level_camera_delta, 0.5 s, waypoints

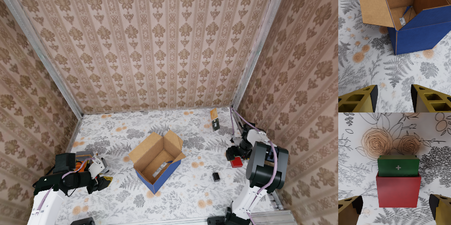R 376 842 414, 0 100 -1, 100 1 8, 78. L -281 707 271, 57 71 41, 59 0 -81, 40. Camera 896, -1 74 67, 100 1 0

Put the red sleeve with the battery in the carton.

R502537501501500499501 L500500500500500500501
